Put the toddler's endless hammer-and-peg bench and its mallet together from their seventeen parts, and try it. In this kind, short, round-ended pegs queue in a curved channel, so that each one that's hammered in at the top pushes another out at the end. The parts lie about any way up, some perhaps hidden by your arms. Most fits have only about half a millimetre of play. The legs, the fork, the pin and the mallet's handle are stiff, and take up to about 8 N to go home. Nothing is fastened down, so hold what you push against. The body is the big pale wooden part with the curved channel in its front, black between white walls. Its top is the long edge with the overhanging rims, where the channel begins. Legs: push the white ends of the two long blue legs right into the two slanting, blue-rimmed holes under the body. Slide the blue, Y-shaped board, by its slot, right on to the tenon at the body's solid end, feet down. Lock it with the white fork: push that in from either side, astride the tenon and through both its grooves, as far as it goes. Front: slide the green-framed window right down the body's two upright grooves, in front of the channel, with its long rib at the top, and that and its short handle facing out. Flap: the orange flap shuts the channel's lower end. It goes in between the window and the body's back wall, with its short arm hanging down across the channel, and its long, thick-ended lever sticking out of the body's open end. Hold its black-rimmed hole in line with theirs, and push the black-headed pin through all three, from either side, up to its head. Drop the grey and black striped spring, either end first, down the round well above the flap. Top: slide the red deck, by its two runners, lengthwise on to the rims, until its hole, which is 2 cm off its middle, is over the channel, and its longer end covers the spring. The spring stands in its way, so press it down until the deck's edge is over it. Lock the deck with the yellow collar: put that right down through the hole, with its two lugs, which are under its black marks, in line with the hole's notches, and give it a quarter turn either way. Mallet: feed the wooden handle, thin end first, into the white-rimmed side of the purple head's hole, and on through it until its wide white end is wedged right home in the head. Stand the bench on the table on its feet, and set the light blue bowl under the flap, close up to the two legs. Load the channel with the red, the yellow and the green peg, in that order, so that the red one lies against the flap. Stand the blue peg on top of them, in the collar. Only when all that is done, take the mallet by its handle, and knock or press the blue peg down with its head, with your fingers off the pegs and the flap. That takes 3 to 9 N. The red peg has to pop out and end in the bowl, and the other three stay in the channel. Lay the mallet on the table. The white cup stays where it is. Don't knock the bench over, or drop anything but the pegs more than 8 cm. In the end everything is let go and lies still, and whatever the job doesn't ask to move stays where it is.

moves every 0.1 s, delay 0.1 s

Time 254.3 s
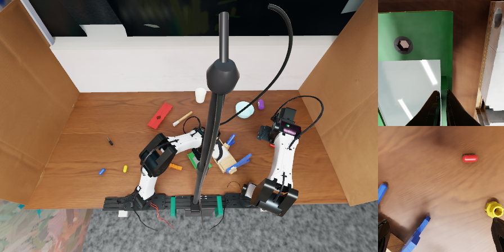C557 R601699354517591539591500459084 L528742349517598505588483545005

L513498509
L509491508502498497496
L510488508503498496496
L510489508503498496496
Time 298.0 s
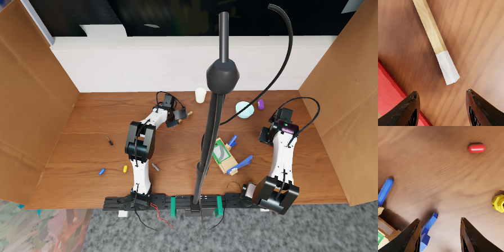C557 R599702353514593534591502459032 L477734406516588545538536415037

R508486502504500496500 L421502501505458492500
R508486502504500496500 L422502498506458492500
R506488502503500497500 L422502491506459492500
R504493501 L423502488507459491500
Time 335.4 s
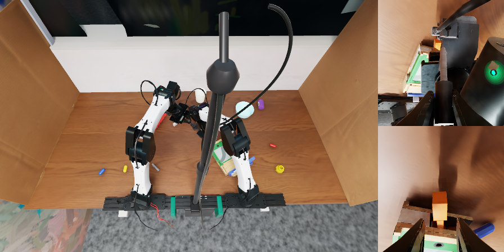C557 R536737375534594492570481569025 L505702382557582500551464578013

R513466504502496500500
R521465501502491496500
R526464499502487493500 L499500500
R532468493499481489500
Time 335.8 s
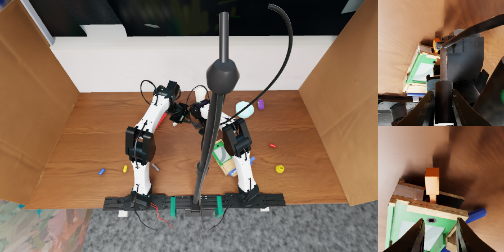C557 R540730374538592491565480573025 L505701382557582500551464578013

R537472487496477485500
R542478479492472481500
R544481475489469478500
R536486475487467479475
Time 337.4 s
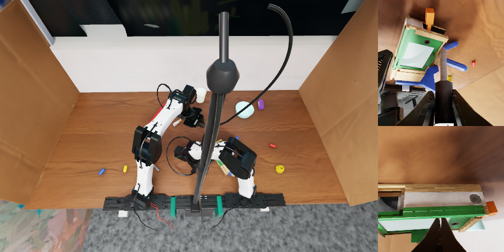C557 R530741349550574545435497576000 L529705374561579491551470581013

R521510504501489497500 L549551464483499504490
R522503507502495497500 L533554474487500504490
R519498505501498496500 L521557483490501504490
R512496502501498496500 L508548490491500504490
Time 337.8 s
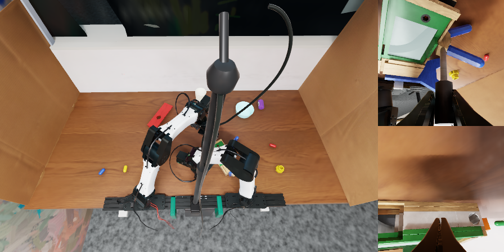C557 R532744349546574549428498570000 L544715366561578484554474580013

R511496502502498497500 L500537493491499504490
R510496502502499498500 L498526495492498504490
R510496502502499497500 L499523495493498503490
R508497502 L499523496493498503490
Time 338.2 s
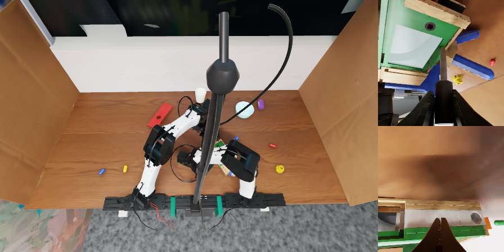C557 R534743349546573550428498569000 L544718366560578483554476581013

R505498501 L499523496493498503490
R503499500 L498520496494499503490
L499514497496499502490
L500505498
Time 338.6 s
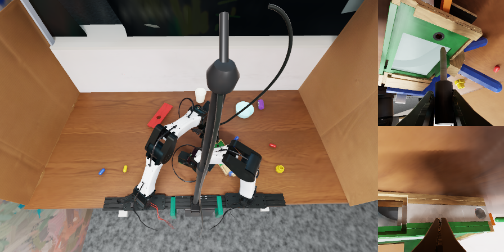C557 R535743350547572551427499569000 L543724365558579479553482583013

hold
hold
hold
hold
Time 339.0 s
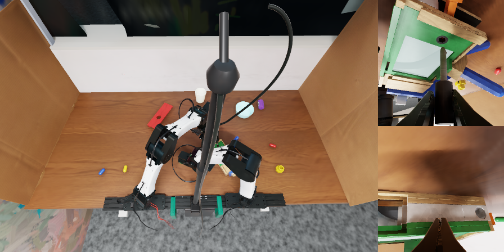C557 R535743350547572551427499569000 L543724364558579479553483583013

R502500501 L500503501500500499490
R504499502500501501500 L500506502500500498490
R505498503 L500505502
R505498503500500502500 L499503500
R503499502
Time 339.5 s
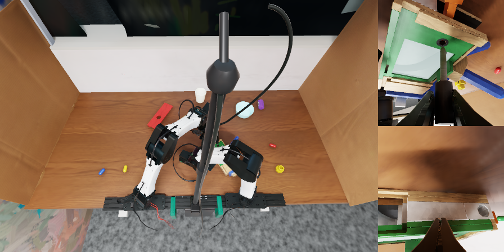C557 R536743350546572551428497569000 L544725364559578479553482583013

R503499500
R503500500
R502500500
R502500500
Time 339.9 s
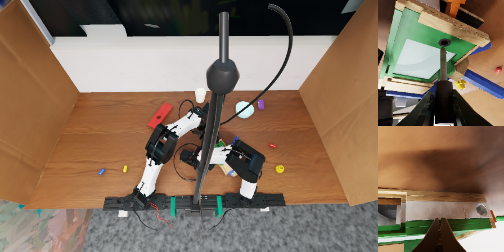C557 R536742351545573551428496569000 L544726364559578479553482583013

R502500500
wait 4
L500501502
L501501503
L501501502
L501498502
L502496502
L502495502
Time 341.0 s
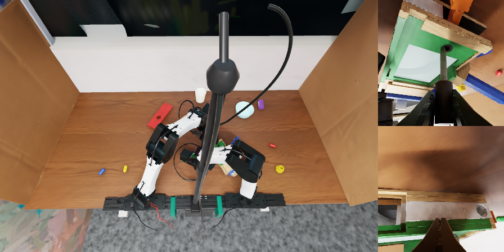C557 R536742351545573551428496569000 L543727365559578478553483583013

L502495502
L502495502
L502495502
L502495502
L502496502
L501497501
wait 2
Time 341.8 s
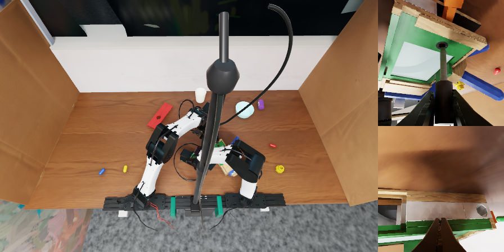C557 R536742351545573551428496569000 L544726365559578479553482583013

hold
L500504499499501500490
L501509500
L501509500
L500507500
L500504500
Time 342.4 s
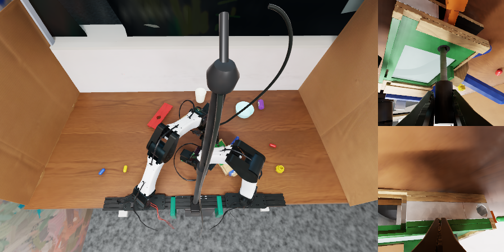C557 R536742351545573551428496569000 L544727365559578478553483583013

L501503500
L500503500
L500503500
L500503500
L500503500
L500503499
L499502499
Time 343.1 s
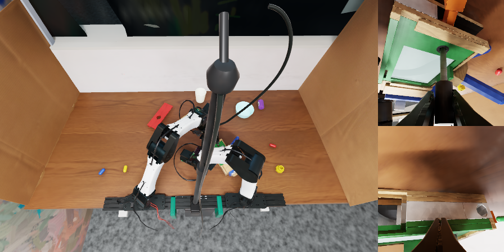C557 R536742351545573551428496569000 L544728365560577478554482583013

L499502499
L499503499
L499502499
L500504499
L502507498499500501490
L501507498
L500506498
L500504498
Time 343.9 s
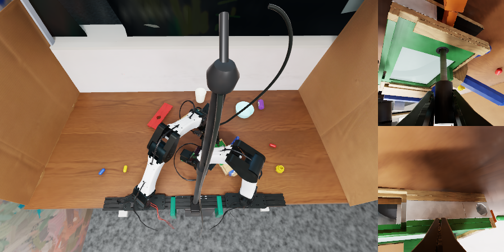C557 R536742351546573552428496569000 L545728365560577477554482583013

L500503498
L500503498
L500503498
L499503499
L499503500
L499503500
L499502500
L499502500
L499502500
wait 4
L499506500500500502490
L498511500500500503490
L499517501500500503490
L499522501500500504490
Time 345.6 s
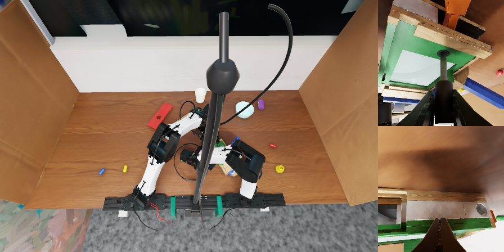C557 R536742351545573551428496569000 L545730365559577477554483582013

L499523501500500504490
L498522501500500504490
L498523501500499504490
L497523501499499504490
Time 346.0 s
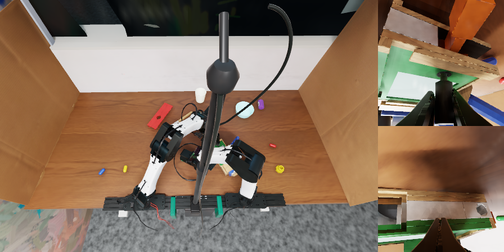C557 R536742351545573551428496569000 L547736366558578478555483582013

L496518501499499503490
L495514501499499503490
L496511501
L497507501499500501490
L498503501
L499499501499500499490
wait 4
L499500501500500499516
L499500501500500499516
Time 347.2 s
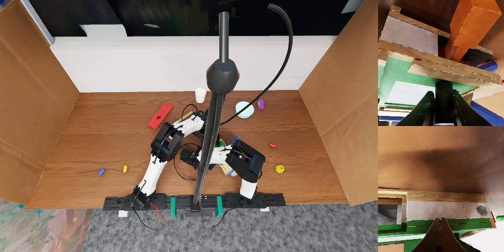C557 R536742351545573551428496569000 L547737366558578478554483582015

L499500501500500499513
L501497501
L501497501
L501497501
R500501500501502501500 L497486501501501499500
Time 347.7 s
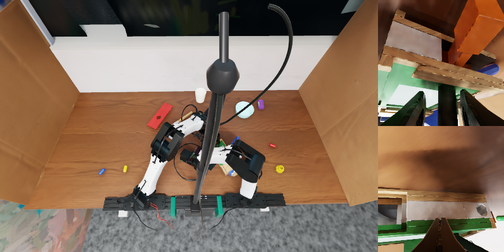C557 R536742351545573551428496569000 L546737366558578477554484583028

R500502499501503503500 L493475501502502499500
R486497489500503503500 L485463507505504498500
R473493478499502503500 L482451514510505497500
R485478485495503503500 L468445524518506497500
